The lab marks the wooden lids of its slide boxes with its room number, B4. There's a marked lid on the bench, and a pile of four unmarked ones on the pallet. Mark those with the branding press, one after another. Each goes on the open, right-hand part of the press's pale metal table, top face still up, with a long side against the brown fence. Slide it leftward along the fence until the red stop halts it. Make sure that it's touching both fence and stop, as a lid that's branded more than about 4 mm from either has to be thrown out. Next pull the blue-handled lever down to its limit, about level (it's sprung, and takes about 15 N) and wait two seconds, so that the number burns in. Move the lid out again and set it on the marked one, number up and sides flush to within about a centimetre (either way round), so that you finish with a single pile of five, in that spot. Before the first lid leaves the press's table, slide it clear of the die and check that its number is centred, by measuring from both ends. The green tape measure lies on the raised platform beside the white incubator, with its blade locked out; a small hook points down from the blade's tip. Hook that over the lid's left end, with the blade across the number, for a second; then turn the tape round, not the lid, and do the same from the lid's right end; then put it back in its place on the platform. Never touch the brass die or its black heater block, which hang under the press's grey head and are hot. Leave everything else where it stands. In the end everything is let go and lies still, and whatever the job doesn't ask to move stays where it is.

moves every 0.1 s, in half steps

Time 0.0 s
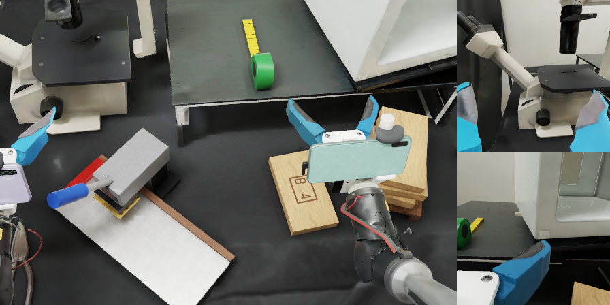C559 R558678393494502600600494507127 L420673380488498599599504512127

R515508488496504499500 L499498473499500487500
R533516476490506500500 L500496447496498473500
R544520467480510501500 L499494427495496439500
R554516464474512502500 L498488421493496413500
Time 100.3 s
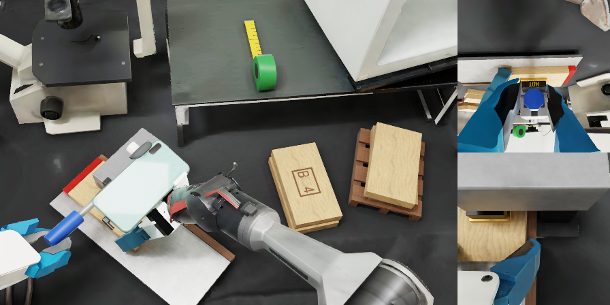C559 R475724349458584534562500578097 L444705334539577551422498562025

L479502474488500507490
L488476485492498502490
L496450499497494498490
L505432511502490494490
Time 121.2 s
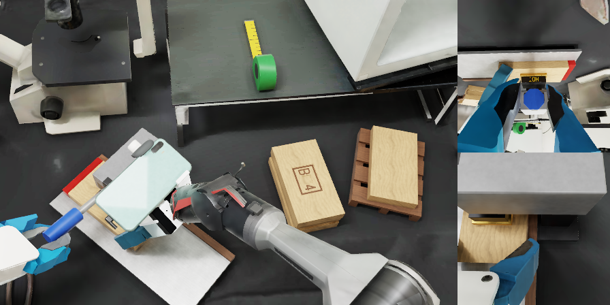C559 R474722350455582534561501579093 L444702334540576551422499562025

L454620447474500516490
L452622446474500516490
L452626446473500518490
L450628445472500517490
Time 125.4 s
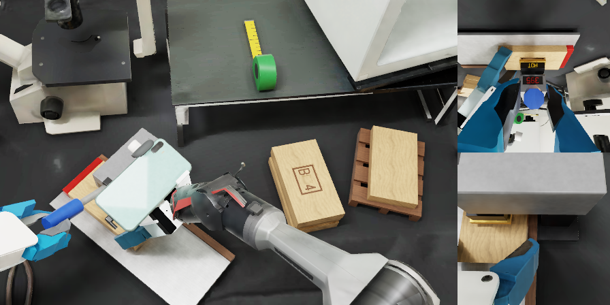C559 R474722350455582534561501579093 L446691337540575554420499560025

R513492487503500502490 L527428538513494487490
R528486473505502503490 L530428542515496486490
R553486451 L522446535512496489518
R574486434503502502490 L516464526508498491518
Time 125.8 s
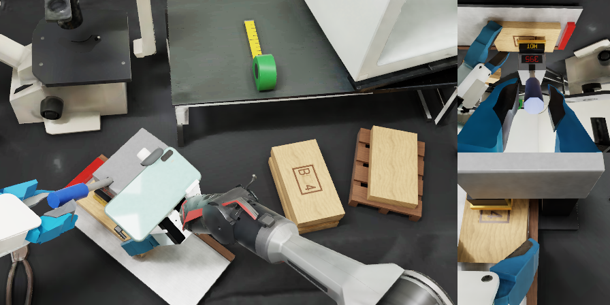C559 R479722345454581536562501578093 L450682342542569559419499559034

R584488426 L509484516504498493512
R586490423 L503500507
R588488424 L499506504
R588488424502496501490 L498506503
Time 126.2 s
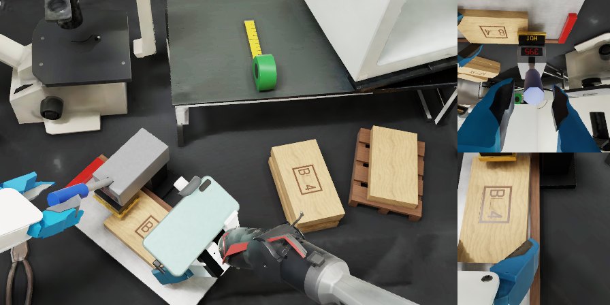C559 R494722333454581536563501578093 L450680343543567560419499559040

R598462441502500501490 L499506502
R607434456502504501490 L499508502
R615418491503520502490 L499508502
R621414524503536502490 L499508502
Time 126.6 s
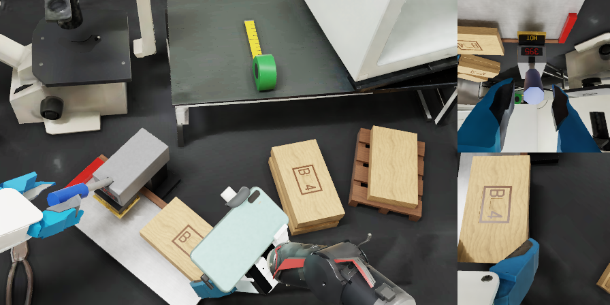C559 R512713327457581538568501574093 L450680343543567560419499559040

R623424547503548502490 L499508502
R627432559502554501490 L499508502
R622440573503558502490 L499508502
R619444581504558501490 L500508500
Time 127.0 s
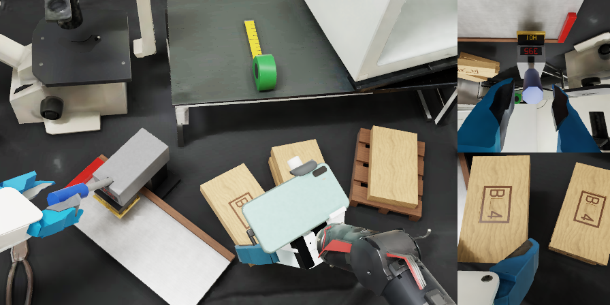C559 R533705338471582549587501549093 L450680343543567560419499558040

R616456586504554501490 L500508500
R614470589504548501490 L501506498
R595494577503532499490 L501504498
R577510564503520499490 L500504500
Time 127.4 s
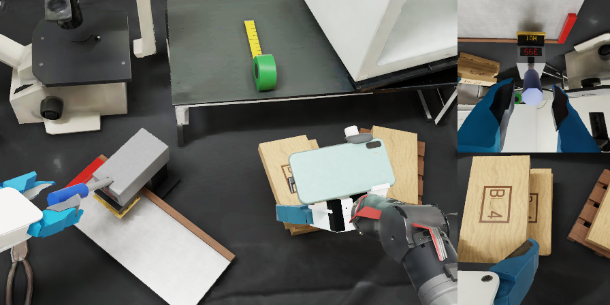C559 R551704351485582555597501524093 L450680343543567560419500558040

R548516547506506499490 L501504498
R525514534507500500490
R511512522507498500490
R507516514
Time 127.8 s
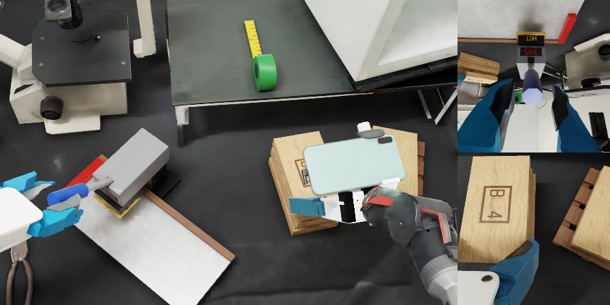C559 R557708356486582556597501523093 L450680343543567560419500558040

R504518508
R506516506
R504514505
R506516506
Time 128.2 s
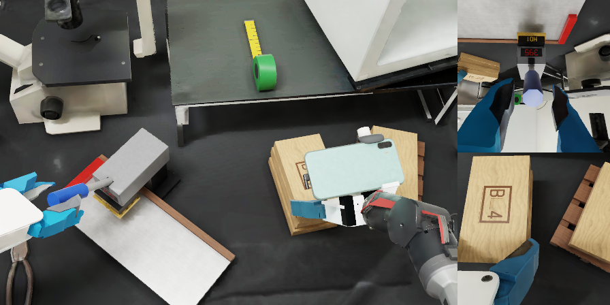C559 R558712357486581557597501523093 L450681343543567560419500558040

R502512501
R501508498
R500508493
R500508493
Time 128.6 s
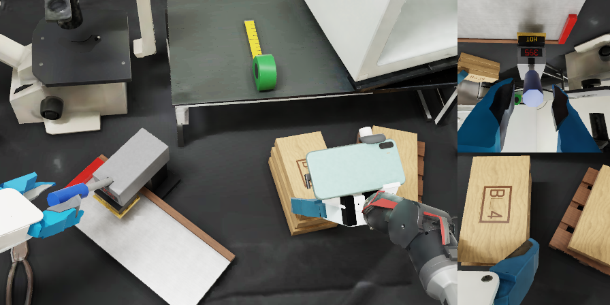C559 R558712358486580558597501523093 L450681343543567560419500558040

R498510492
R498510492
R500508493
R498508492
R498510492
R500510493
R498510492
R498510492
R498508492
R500508493
R498510492
R498510492
R498508492
R498510492
R498510492
R500508493
R498510492
R498510492
R498508492
R498508492
R498510492
R498510492498500499531
R498510492498500499532
R500510490497498498522
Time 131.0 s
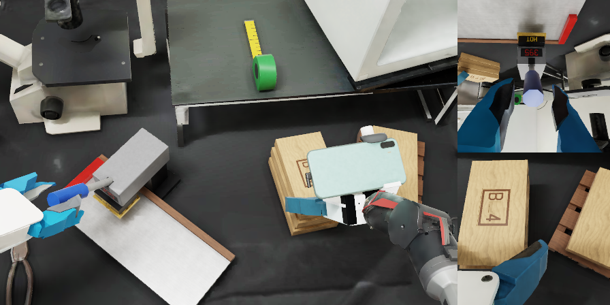C559 R559712359486579559598501522121 L450681343543567560419500559040

R496512485
R494512484494498498500
R494512484494498498500
R496510485496498499500
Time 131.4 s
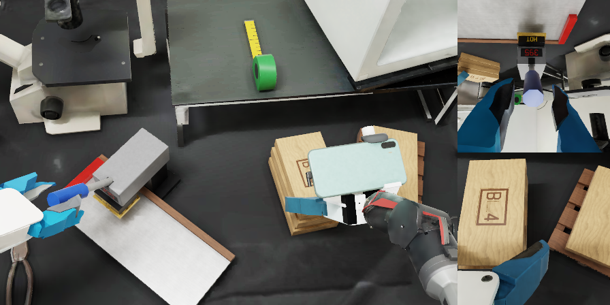C559 R559712359487580559598501521123 L450681343543567560419500559040

R497490476
R499470466
R515448457497500501500
R535432451497506501500
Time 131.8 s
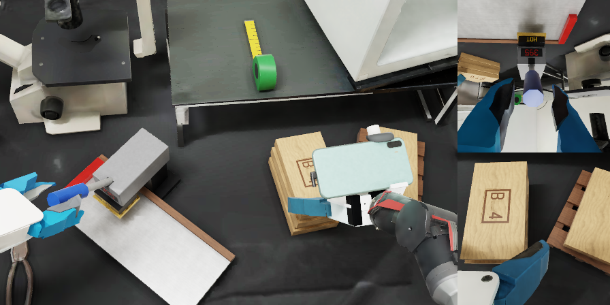C559 R561706356487579559598501520123 L450681343543567560419500559040

R576442470497518498500
R605456487497528498500
R627486509495538497500
R631508521494542498500
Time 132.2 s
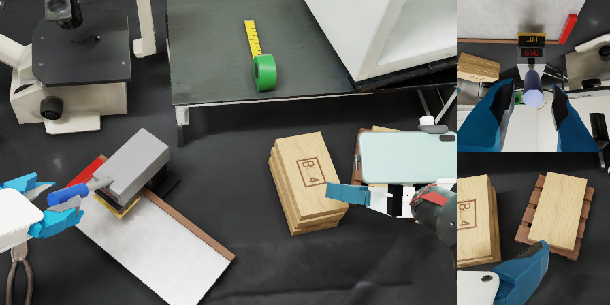C559 R578699358498579562600500502123 L450681343543567560419500559040

R616542525493540500500
R604562529496536499500
R572564522497526498500
R547564510497516498500
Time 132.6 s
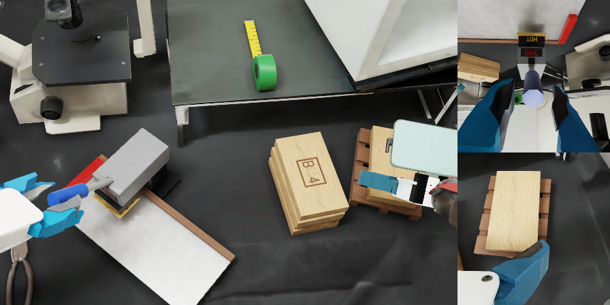C559 R595707364511579560598500482123 L450681343543567560419500559040

R519546496496508499500
R506528492
R498514489
R496510488
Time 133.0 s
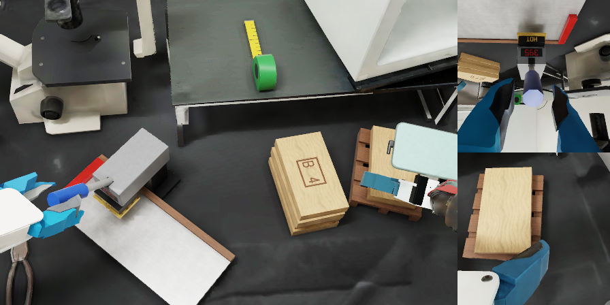C559 R597710364513579560598500479123 L450681343543567560419500559040

R495510487
R495510487
R495510487
R495510487
R495510487
R495510487
R495510487
R495510487
R495510487
R495508489
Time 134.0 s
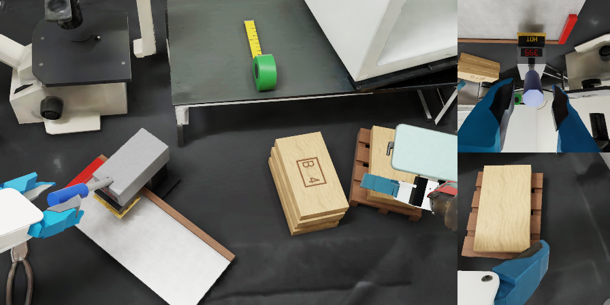C559 R597711364513580559598500479123 L450681343543567560419500559040

R496504492
R494502494
R494502494
R494502494
R494502494
R494502494
R494502494
R494502494
R494502494
R494502494
R494502494
R496500495
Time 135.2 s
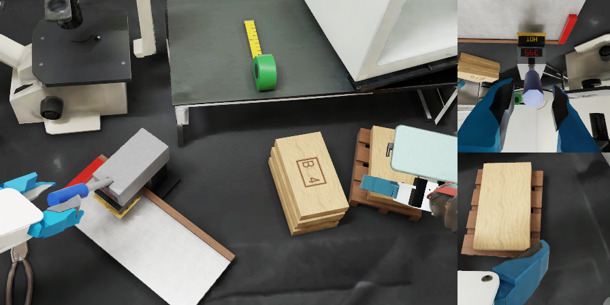C559 R597711363512580558598500479123 L450681343543567560419500559040

R497500498
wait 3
R502512508
R503526517
R505540525498498499495
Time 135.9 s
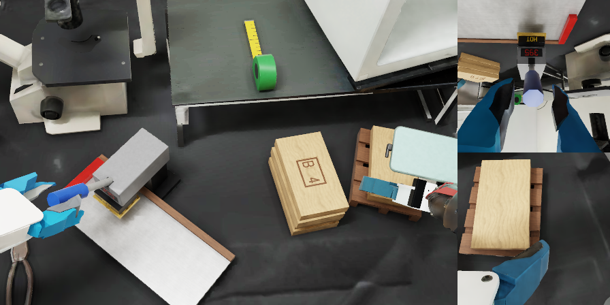C559 R597714363513581557598500479122 L450681343543567560419500559040

R509548530498498499495
R505548532500498500495
R504544534
R501528527
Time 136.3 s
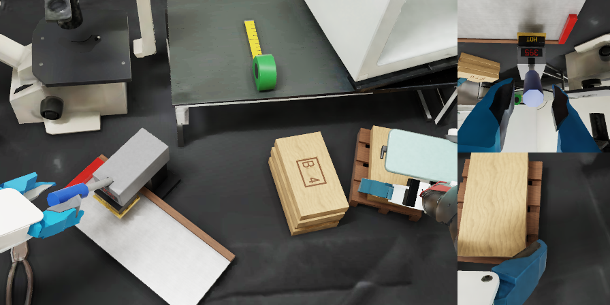C559 R598722367512582556598499480116 L450681343543567560419500559040

R500514517
R498504511
R499500509
R497502508502500501460
